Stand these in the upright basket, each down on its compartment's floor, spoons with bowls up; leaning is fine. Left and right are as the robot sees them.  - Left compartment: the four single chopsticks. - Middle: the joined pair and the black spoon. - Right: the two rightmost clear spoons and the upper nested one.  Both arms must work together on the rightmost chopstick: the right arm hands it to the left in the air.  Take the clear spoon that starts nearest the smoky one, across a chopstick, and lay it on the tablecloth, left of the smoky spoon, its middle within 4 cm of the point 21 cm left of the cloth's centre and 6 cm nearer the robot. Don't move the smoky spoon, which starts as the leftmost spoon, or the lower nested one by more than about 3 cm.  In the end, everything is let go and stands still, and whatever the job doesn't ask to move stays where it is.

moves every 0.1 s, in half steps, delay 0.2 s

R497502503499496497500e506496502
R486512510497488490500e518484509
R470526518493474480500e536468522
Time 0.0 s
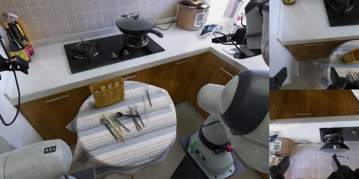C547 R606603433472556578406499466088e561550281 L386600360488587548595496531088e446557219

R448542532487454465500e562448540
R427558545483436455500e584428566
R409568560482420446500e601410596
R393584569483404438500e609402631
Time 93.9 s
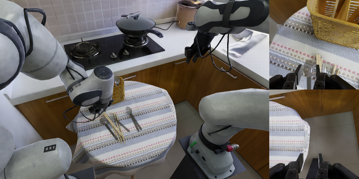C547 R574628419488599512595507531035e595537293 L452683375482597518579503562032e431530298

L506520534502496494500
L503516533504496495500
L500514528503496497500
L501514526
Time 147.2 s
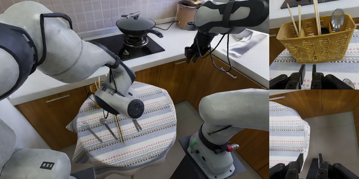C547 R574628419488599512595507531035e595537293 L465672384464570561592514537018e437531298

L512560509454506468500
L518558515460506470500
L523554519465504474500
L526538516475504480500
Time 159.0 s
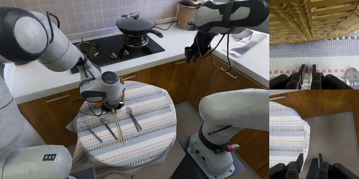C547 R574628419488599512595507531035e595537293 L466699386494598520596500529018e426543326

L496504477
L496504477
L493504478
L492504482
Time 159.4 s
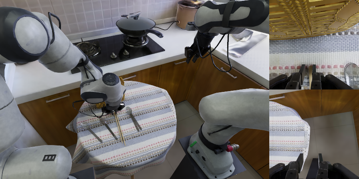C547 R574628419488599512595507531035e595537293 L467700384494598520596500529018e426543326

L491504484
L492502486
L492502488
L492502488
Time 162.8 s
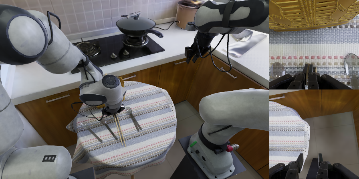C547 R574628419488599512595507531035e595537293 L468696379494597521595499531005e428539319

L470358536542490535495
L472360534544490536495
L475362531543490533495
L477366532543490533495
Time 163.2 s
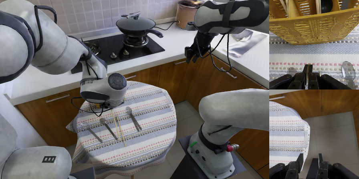C547 R574628419488599512595507531035e595537293 L464680382479590537594508533005e433532302

L477368532541490533495
L479368533541490533495
L481370533541490533495
L482370536542490531495
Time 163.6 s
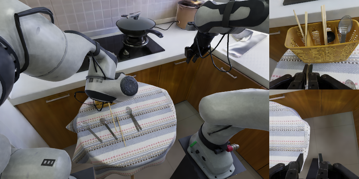C547 R574628419488599512595507531035e595537293 L460662386462576554590516540005e437529286

L487368540544492531495
L493366542542494531495
L496368544541494533495
L499368542539494532495
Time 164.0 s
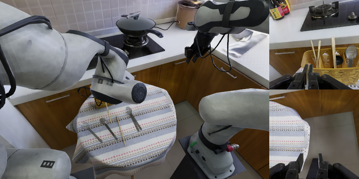C547 R574628419488599512595507531035e595537293 L455645390448555565584521549005e438529276

L499370542539492532495
L499374542540492530495
L499378542538492529495
L494398555536492529495
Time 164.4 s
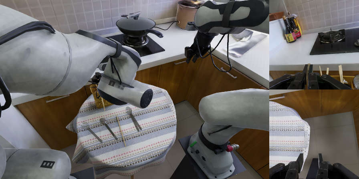C547 R574628419488599512595507531035e595537293 L452626394437530572578524558005e439529274

L489416569534490528495
L490460573525490520495
L492502572511492511495
L494526566503492503495
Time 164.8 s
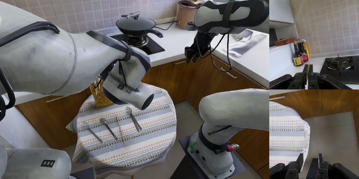C547 R574628419488599512595507531035e595537293 L448607399433500574572523565005e440529276

L498526557500492500495
L501518548500494500495
L505512538
L504508534500494500495
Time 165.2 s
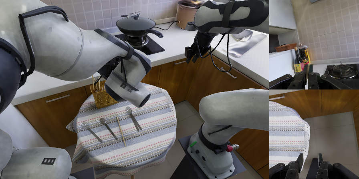C547 R574628419488599512595507531035e595537293 L446608406432493573570523568005e440530289

L501506532
L499508536500494500495
L497512537500494500495
L496514535498494499495
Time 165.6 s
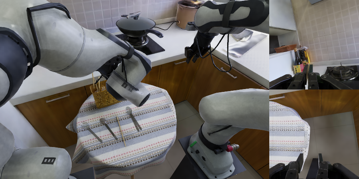C547 R574628419488599512595507531035e595537293 L446608408432491573570522568005e439530294

L498514529497494497495
L501512526497494497495
L502506522497494497495
L502504522497494497495
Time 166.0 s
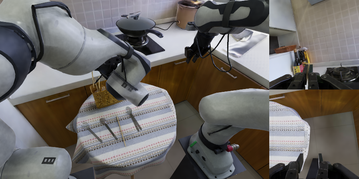C547 R574628419488599512595507531035e595537293 L445609409432490573570522568005e439531297

L503504520496494499495
L501506520496494499495
L501506520496494499495
L501506520496494499495
L501506520496494499495
L501506520496494499495
L501508520496494499495
L503508516496496499495
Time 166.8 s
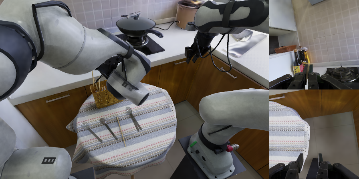C547 R574628419488599512595507531035e595537293 L445609410432490572569522569005e438531298

L503506510
L505500504
L506496500
L505494498
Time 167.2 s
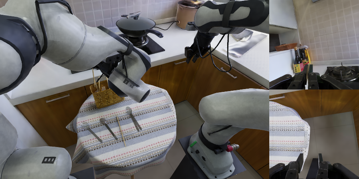C547 R574628419488599512595507531035e595537293 L445611412430492571568521570005e438532302

L505494498
L505494498
L505494498
L505494498
L505494498
L503494499
L501494498
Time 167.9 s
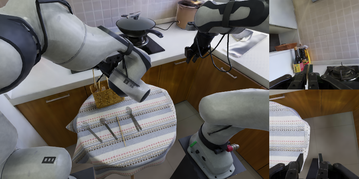C547 R574628419488599512595507531035e595537293 L445611412430492571568521570005e438532302

L500496500
L498496499
L498496499
L498496499
L498496499
L498496499
L498496499
L498496499
hold
L501524498
L501552498
L501582496
L503608497
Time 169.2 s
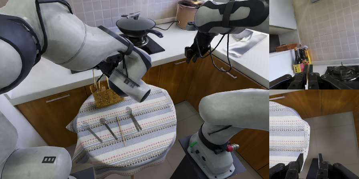C547 R574628419488599512595507531035e595537293 L445611412430491571568522570005e438533303

L504610495
L506616496
L506614496
L507602498
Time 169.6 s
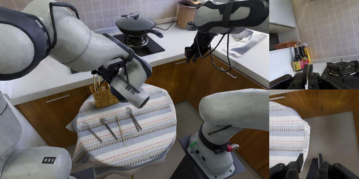C547 R574628419488599512595507531035e595537293 L445621412430491571568524570005e437536313

L507604498
L507606498
L507594498
L506580496
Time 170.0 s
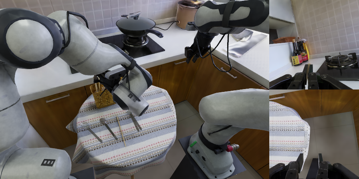C547 R574628419488599512595507531035e595537293 L445635411430492571568524569005e438544325

L505566493
L505554491
L504550491
L505536493
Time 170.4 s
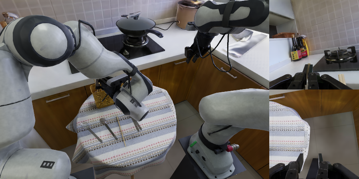C547 R574628419488599512595507531035e595537293 L445645411430493571568524570005e439551334

L504528495
L504518495504502500514
L504514495504502500513
L502512494504502500513
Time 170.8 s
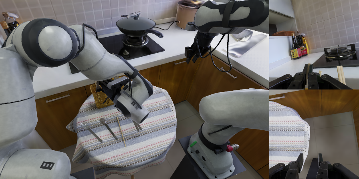C547 R574628419488599512595507531035e595537293 L445649410430493571568524570005e440554336

L502512494
L502512494
L502512494
L502512494
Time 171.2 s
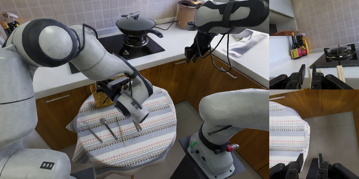C547 R574628419488599512595507531035e595537293 L445649410430493571568524570018e440554337

L504512495
L503510497
L501508498
L500504500
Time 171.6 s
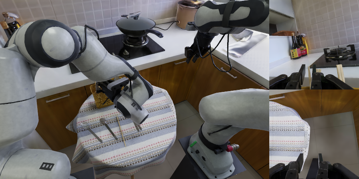C547 R574628419488599512595507531035e595537293 L445650410430492571568523570018e441554337

L515484484
L534464468
L545454453500498500507
L549452444498498499507
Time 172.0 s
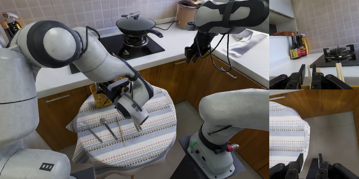C547 R574628419488599512595507531035e595537293 L447650409431491571569522569018e441555337

L540452445498498499507
L522460459
L512468464
L504474467495496502500
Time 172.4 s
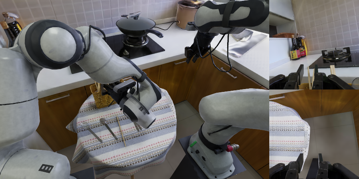C547 R574628419488599512595507531035e595537293 L455646404431491572570521569025e444553335

L503478465495494502500
L504478465495496502500
L506476468497496503500
L506476468
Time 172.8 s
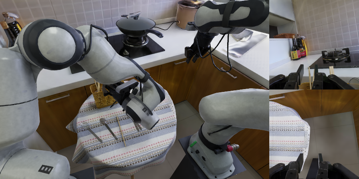C547 R574628419488599512595507531035e595537293 L458644401431491572569521569025e446552333

L505478470
L505478470
L501480475
L497482480
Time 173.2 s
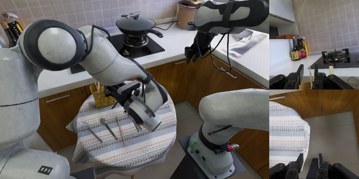C547 R574628419488599512595507531035e595537293 L460643398431491572569521569025e447552333

L494482483496496500500
L491484484496496500500
L494484487
L493488489
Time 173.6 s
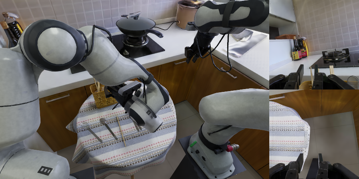C547 R574628419488599512595507531035e595537293 L460643397431491572569521569025e447552332

L493490491
L493492491
L495492492
L494494493
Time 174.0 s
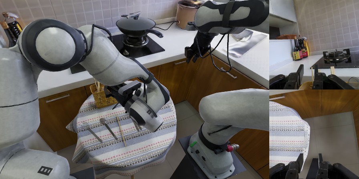C547 R574628419488599512595507531035e595537293 L460642396430491571568521570025e447551332

L496494494
L496496494
L494496493
L494496493
L496496494
L496496494
L496496494
L496496494
L496496494
L496496494
L497498497
L496498499
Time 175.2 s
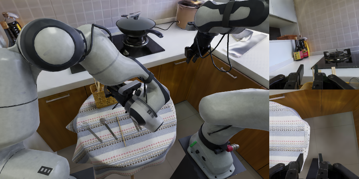C547 R574628419488599512595507531035e595537293 L460641396430491571568522570025e447551331

hold
L497504501
L497504501
L497506501
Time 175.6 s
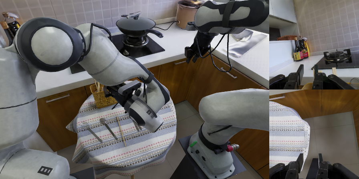C547 R574628419488599512595507531035e595537293 L460640395430491571568522570025e447550330

L497504501
L497504501
L497504501
L497504501
L494508500496498499500e497500501
L485518494489494502500e498498499
L473534488477490504500e500496496
L457552477465484508500e501492492
L442568466453480510500e501488485
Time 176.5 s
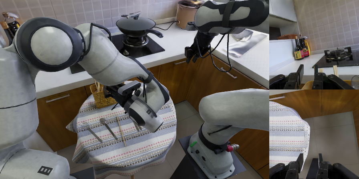C547 R574628419488599512595507531035e595537293 L459642394429493570567525570025e447549330

L432580453445476511500e503486480
L428588436435474508500e507482475
L430592420428472505500e507480471
L435594407422470498500e506476466
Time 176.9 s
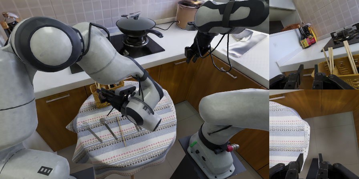C547 R574628419488599512595507531035e595537293 L450654388421509561557546568025e446548328

L445596396420470491500e505474463
L462594392419470482500e504474461
L481592390421472472500e502474460
L503588394427474462500e498474459
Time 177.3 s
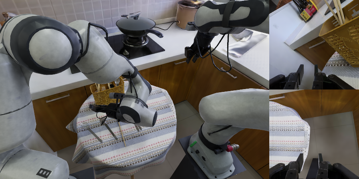C547 R574628419488599512595507531035e595537293 L441670372413533537549571551025e446545324

L526580407435476452500e497472458
L547570426445480443500e493472457
L566556450456482436500e491472456
L579542476468486432500e487472455
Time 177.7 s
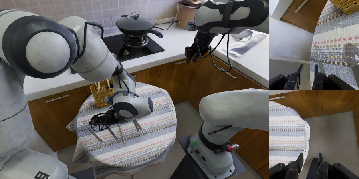C547 R574628419488599512595507531035e595537293 L443686355422562504560574529025e446541319

L586528505481490431500e486474456
L584512527493492433500e486476458
L577498546502494439500e484478462
L565488561510496444500e486482465
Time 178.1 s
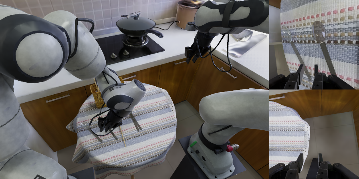C547 R574628419488599512595507531035e595537293 L458693352452587485583550524025e444537313

L551478568516498453500e486484469
L535474571517498460500e486486474
L523472564518498468500e487490478
L512476554515498476500e489492483
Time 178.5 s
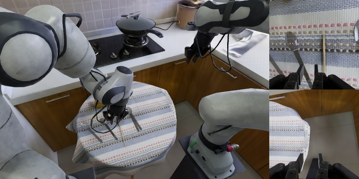C547 R574628419488599512595507531035e595537293 L471690363484598491594518529025e441534307

L502484539513498483500e493494489
L497494520505498491500e498498495
L493504502e503500499
L493510491
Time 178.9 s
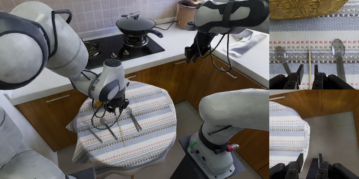C547 R574628419488599512595507531035e595537293 L475685374499600502595500531025e438533304

L492512486
L492514486
L490514488
L490514488
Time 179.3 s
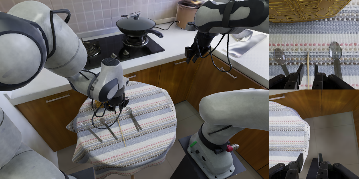C547 R574628419488599512595507531035e595537293 L475684375501600504595498531025e438533303

L490514488
L490514488
L490514488
L490514488
L492512488
L493510491
L496508494
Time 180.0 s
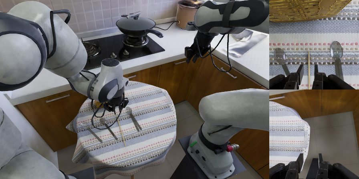C547 R574628419488599512595507531035e595537293 L474685375501600503595498531025e438533303

L497508497
L499506497
L499506497
L499506497
L499506497
L499506497
L499506497
L498506499
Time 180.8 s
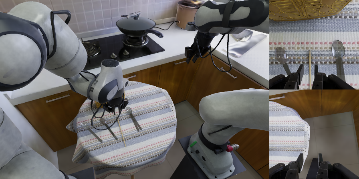C547 R574628419488599512595507531035e595537293 L474685374500600502595499531025e438533303

L499504502
L500504504
L500504504
L502504505
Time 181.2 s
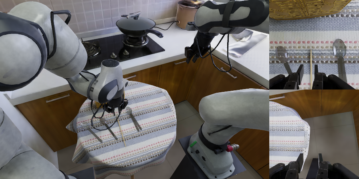C547 R574628419488599512595507531035e595537293 L474685373500600501595500531025e439533304

L503528497
L505546493
L506558489
L508560496
L506556500
L507540505
L507532509
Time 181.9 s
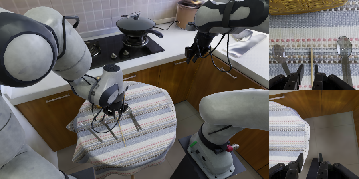C547 R574628419488599512595507531035e595537293 L473692371499600500595501530025e441535308

L508526512
L510524512
L510524512
L510524512
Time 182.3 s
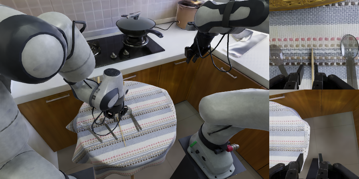C547 R574628419488599512595507531035e595537293 L473696370499600500595501530025e443537311

L510522514
L510520514
L511518515
L511516517
